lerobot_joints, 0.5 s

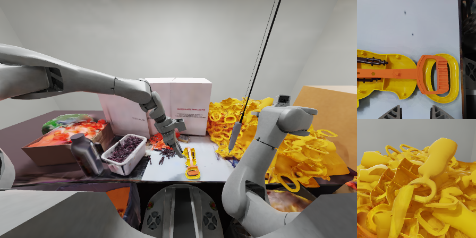R joints -64 16 17 -141 -76 -75 53, 318 -491 308, 83 -45 -34, -48 -88 0, 119. L joints -24 45 116 -115 -70 46 -30, 186 12 125, 0 -40 -92, -100 -6 3, 28. Base. Camera -241 24 573, 89 0 -46, 1 -100 0
{"right_j1.pos": -64.1, "right_j2.pos": 16.5, "right_j3.pos": 17.4, "right_j4.pos": -141.1, "right_j5.pos": -76.1, "right_j6.pos": -75.4, "right_j7.pos": 52.9, "right_grip.pos": 99, "left_j1.pos": -24.5, "left_j2.pos": 45.0, "left_j3.pos": 115.5, "left_j4.pos": -115.2, "left_j5.pos": -70.5, "left_j6.pos": 46.0, "left_j7.pos": -29.7, "left_grip.pos": 23, "forward.pos": 0.0, "left.pos": 0.0, "turn_left.pos": 0.0}

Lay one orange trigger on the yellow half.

{"right_j1.pos": -64.1, "right_j2.pos": 16.5, "right_j3.pos": 17.4, "right_j4.pos": -141.1, "right_j5.pos": -76.1, "right_j6.pos": -75.4, "right_j7.pos": 52.9, "right_grip.pos": 99, "left_j1.pos": -24.0, "left_j2.pos": 44.6, "left_j3.pos": 113.1, "left_j4.pos": -114.0, "left_j5.pos": -68.7, "left_j6.pos": 48.8, "left_j7.pos": -31.7, "left_grip.pos": 24, "forward.pos": -0.1, "left.pos": 0.0, "turn_left.pos": 0.0}
